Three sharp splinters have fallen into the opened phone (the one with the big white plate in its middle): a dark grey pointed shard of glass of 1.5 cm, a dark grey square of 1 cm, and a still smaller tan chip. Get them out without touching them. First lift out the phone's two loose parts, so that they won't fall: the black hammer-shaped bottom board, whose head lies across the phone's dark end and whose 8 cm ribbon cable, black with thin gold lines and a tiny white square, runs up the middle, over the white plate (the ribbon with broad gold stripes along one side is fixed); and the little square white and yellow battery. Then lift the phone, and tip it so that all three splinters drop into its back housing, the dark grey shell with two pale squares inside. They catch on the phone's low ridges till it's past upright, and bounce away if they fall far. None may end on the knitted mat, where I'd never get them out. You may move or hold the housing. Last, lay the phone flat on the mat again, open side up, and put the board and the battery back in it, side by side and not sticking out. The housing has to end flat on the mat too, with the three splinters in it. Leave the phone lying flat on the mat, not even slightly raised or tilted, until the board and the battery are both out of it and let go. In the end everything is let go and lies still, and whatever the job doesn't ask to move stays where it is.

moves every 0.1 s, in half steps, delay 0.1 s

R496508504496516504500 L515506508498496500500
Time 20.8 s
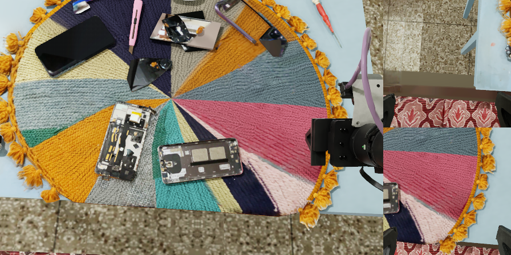C565 R583674326494588547600502508090 L407673313498589546600499505090

R489516507491532505500 L531512517496494502500
R477524506489544509500 L556518523494496501500
R472530503485550511500 L568524527494496499500
R480526500487546509500 L552520523494492499500
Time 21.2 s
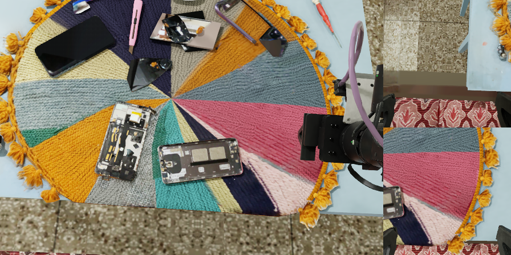C565 R579676326498590543600505495090 L416676315500590543600500501090

R480520500489546509500 L552512523498492500500
R476520498489548511500 L558506528500494500500
R476518496489540509500 L552500525
R474520496487542509500 L560500528500498500500
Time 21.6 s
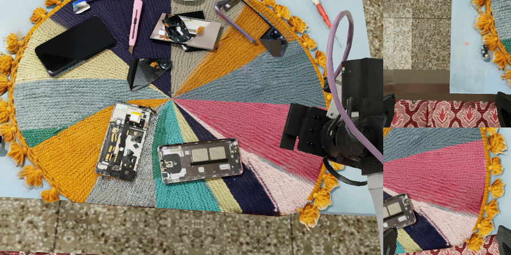C565 R573679327501592540597509477090 L427679318501592540600500499090

R472518497487544509500 L564498528502498500500
R476514496489538509500 L556496527502498500500
R474512498489540509500 L562498526502500498500
R474508498491544509500 L564498526500498498500
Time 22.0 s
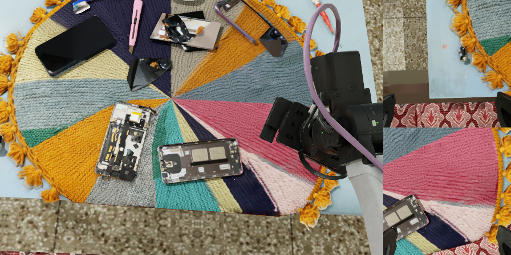C565 R569683327503594533591511460090 L437681321502593537600500496090

R474506498491538507500 L554496525
R472510497489540507500 L564500524500500498500
R474512496489542507500 L566502524498500500500
R478510496489536507500 L556498521
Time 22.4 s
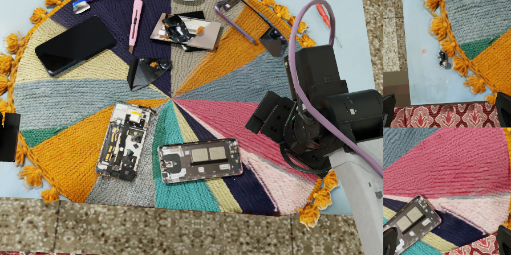C565 R563686328504596528583513445090 L448683324503593536600500493090

R475512494487538507500 L564504520496502500500
R468514495487542509500 L565506518496500500500
R471510493489536509500 L555502517496500500500
R469514493487538509500 L561506516496502500500
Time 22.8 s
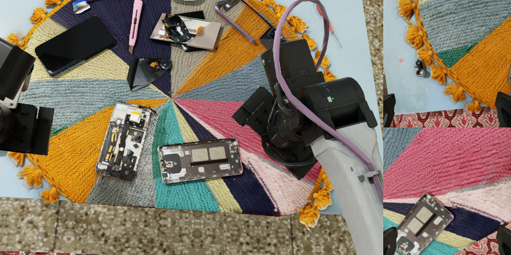C565 R557689329504597523572513432090 L460685328505594533599499488090

R468514495485540511500 L563506514494502499500
R471510493487534509500 L557502514
R467514491485536509500 L565506512494502499500
R465516489483540510500 L567510510492502499500
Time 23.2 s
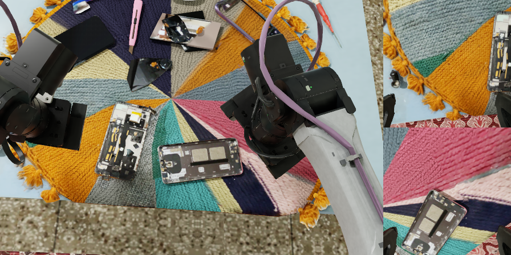C565 R553692329503598517559512420090 L470686330507595531599498486090

R469512491485534509500 L557506510492502499500
R467516491483536508500 L563514510492504501500
R465518489483540508500 L566518508490504501500
R471512489485534509500 L558514506490502501500
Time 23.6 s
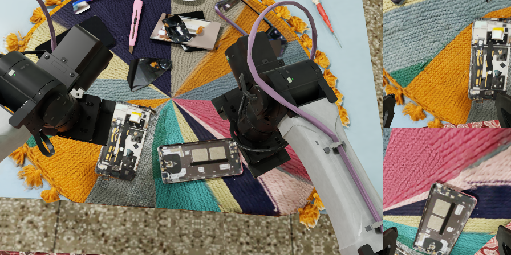C565 R547695330500599512545510411090 L481688334508595530598497482090

R467516491483536508500 L562522504490502501500
R467514493483538508500 L558524504490502501500
R467512493485534507500 L552522503492502501500
R477512488485526505500 L540532498490502503500
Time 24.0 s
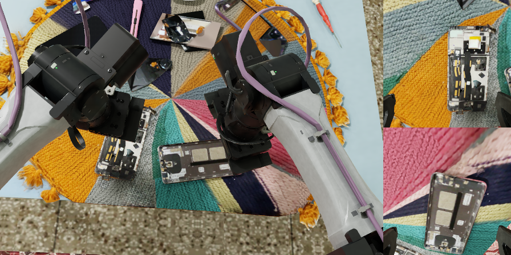C565 R542698330497600506529507405090 L492691337509596528598496480090

R485508487488520503500 L525538492487500505500
R491508489490516501500 L517538492487500507500
R493508489490512499500 L515534493489500505500
R493508489490510499500 L513528493489500505500
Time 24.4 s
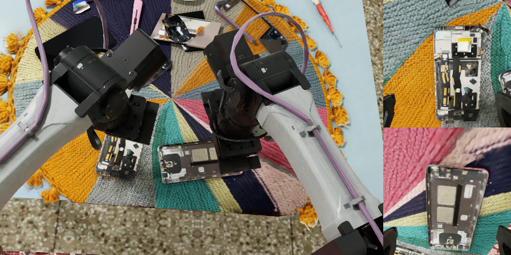C565 R540700330496600503521504402090 L495696337507597524598498479090

R493508489490508499500 L511522493491500505500
R495506489490506499500 L511520495492500503500
R495506489492506499500 L511522493491500505500
R495506489492504497500 L509522493491500505500
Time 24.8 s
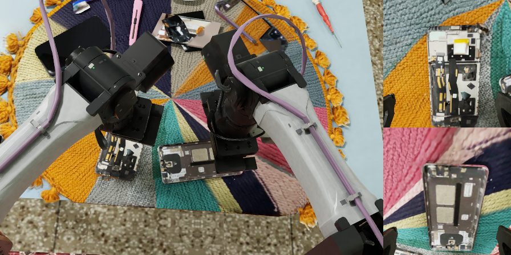C565 R539701330495600502518502402090 L497699337506597522598499478090

R495506489492504497500 L509520493492500503500
R497506488492504497500 L505516490494500503500
R499504490492502497500 L503510490494498503500
R501502490492502497500 L501508490
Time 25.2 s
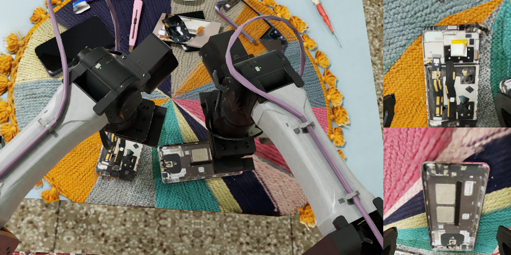C565 R539701330495600501517502401090 L498701337505598521598500478090

R501502488492502497500 L501508490
R501502488492502497500 L499508492
R501500488494500497500 L499508492
R501498490 L501508492
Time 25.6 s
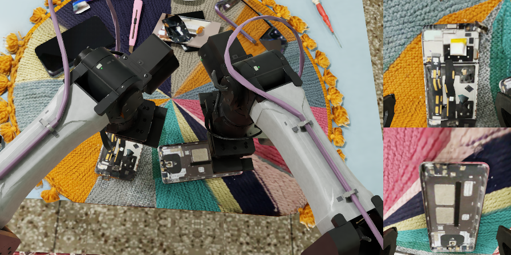C565 R539702329496600500516500401090 L498701337504598520598500479090

R501496492 L501506494
R502498496
hold
hold
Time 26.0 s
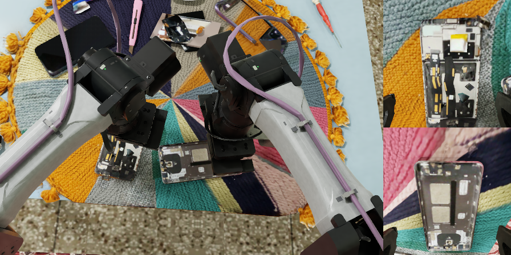C565 R539701328496600498516499401090 L498702336503598518598501479090

hold
hold
R497506506506502503500 L508496503505504494471
R497510510510502505500 L514494505509506489471
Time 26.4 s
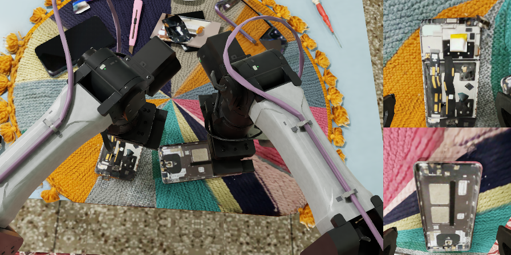C565 R539701328496600498516499401090 L498702336504598518598500479077

R497524510510502505500 L512506499509506491460
R499530506510502505500 L509502495509508491469
R500528504508502505500 L506490499509506491472
R502522502506502503500 L506484503509504493488
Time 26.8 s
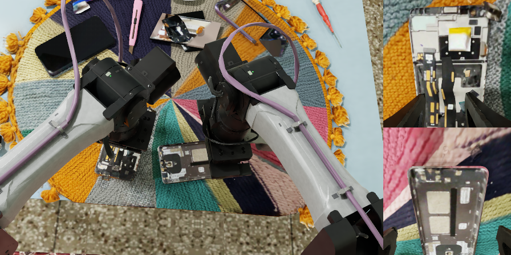C565 R539708328497600498516498401090 L498709335503599516597501478027

R500518502 L502484504509502495495
R502516500504502502500 L496488502506502497500
R502514500 L494492499504502498500
R502506502 L494484499
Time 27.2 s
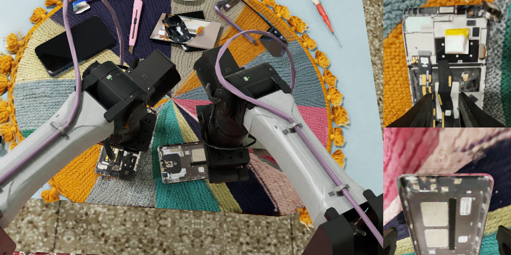C565 R539711328497600497516497401090 L498711335503599516597500478023

R502508500504502502500 L496478502506502497500
R502512500 L496478502506502497500
R502510500 L496478502506502497500
R502508500 L496478502506502497500
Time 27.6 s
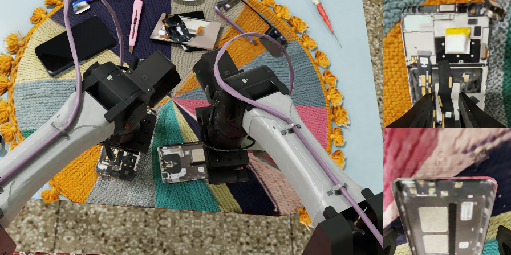C565 R539713327497600497516497401090 L498711335503599516597500478023

R502508502 L496478502506502497500
R502508500 L496478500506502497500
R502508500 L496480502504502496500
R502508500 L498486502
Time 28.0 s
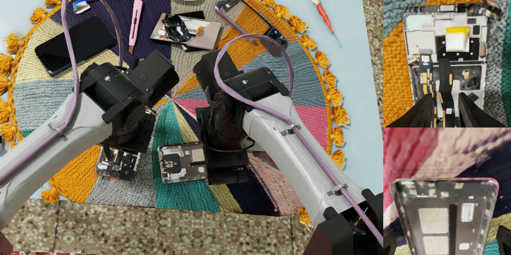C565 R539713328497600498515498401090 L498708335505598518597499477023

R502508500
R502508500 L502504500
R502508500 L502504500
R502506500 L500504502
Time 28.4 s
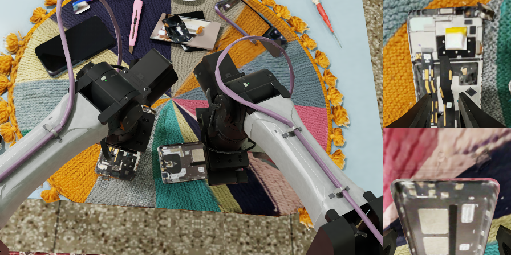C565 R539713328496600499515500401090 L498708335505598518597499476023

R500506500 L500504502
R500506500 L500504500
R500506498 L502504500
R500506500 L502504500
R500506500
R500506500
R500504498
R500504498
R500504498
R500504498
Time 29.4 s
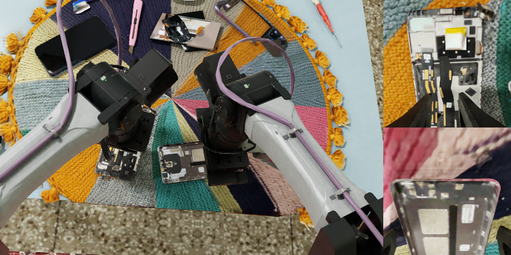C565 R539713328496600500515500401090 L498707335506598519597499476023

R500504500 L500506500
R500506500 L500506500
R500504500 L500506500
R500504500 L500516502
R500506498 L498524502
R500504498 L498528502
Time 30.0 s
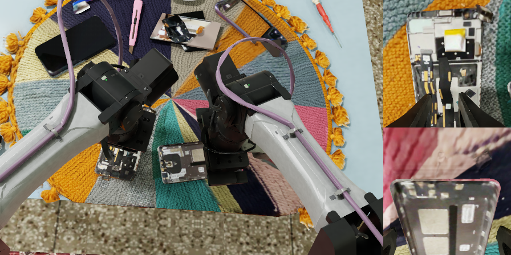C565 R539713328496600500515500401090 L499708335506598519597499476023

R500506498 L498530500
R500504500 L498522502
R500506500 L500514502
R500504500 L500508502
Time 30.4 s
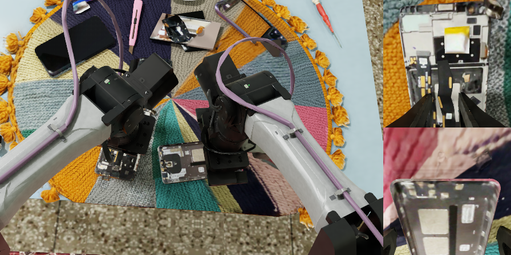C565 R539713328496600500515500401090 L499711335505598518597499476023

R500504498 L498510500
R500504498496500498477 L496510498500500500485
R500504500498500498477 L496510498500500500485
R500506498496500498487 L494508495500500502493
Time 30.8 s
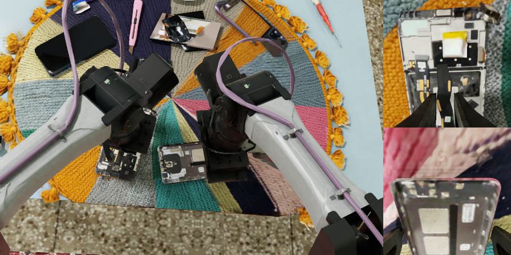C565 R539713328495600500515500401073 L499711336506598519597499476014

R502506498496500498494 L494510495500500502494
R502504498496500498494 L494508495498500502494
R502504498496500498494 L494508495498500502495
R502504498496498498504 L494508495
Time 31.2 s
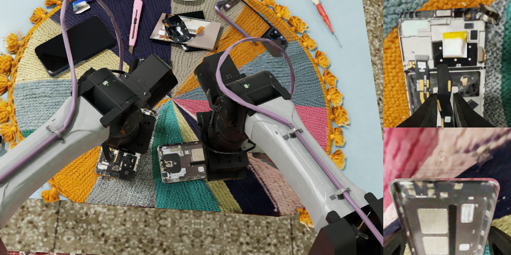C565 R539713328495600500515500401073 L499711336506598520597498476014

R502504498 L494508495
R504500500498490498500 L496492498
R508494501498482498500 L496476498
R514492501496468498500 L482450504500502502490
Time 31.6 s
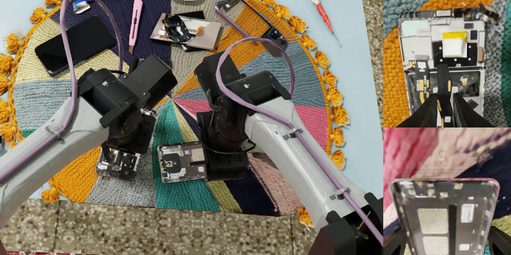C565 R539713328495600500516500401073 L499711335506598519597499476014

R518490504494456497500 L467428513504504496490
R518490502494458497500 L464428515507504495490
R520490502496456498500 L445444525507504495490
R522490502498454498500 L435448532509504493490
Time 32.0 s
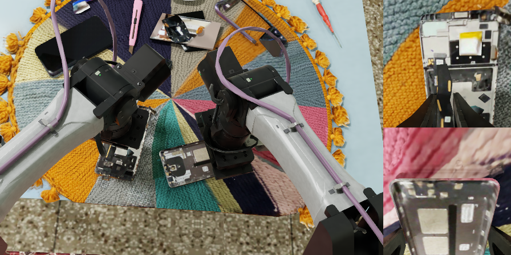C565 R541713329496600497532499405073 L493709337504598517597501475014

R520488502498456498500 L435450532511506491490
R522488504498454498500 L428454537513502491490
R524488504498452498500 L432458540513502491490
R524486504498454498500 L442460537513500491490
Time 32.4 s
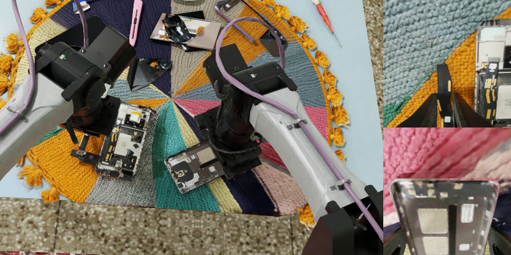C565 R543713329496600496550498413073 L480708342503599517597501476014

R528486505500448498500 L462488522509500493490
R530486505500444498500 L481516508504502496490
R526488502500454498500 L498510502504504496490
R526488504500452498500 L507494511509502495490
